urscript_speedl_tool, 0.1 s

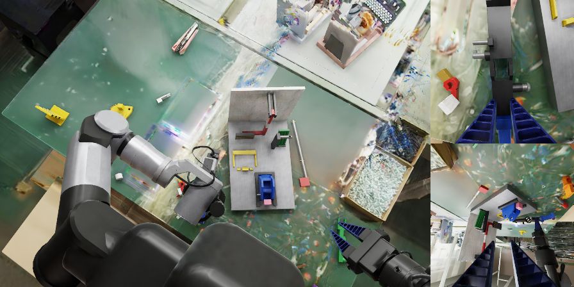R 318 922 37, -42 72 56, -71 12 -69, 27. L -29 1097 149, 5 98 19, 98 -1 -20, 22. Camera 1130, 0 96 28, 100 0 0

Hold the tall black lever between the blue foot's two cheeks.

speedl(in_tool([0.000, 0.000, 0.000, 0.00, 0.00, 0.00]), a=5) # right
rq_move(185) # right
speedl(in_tool([0.012, 0.001, 0.019, 0.00, 0.00, 0.00]), a=5) # left
rq_move(255) # left
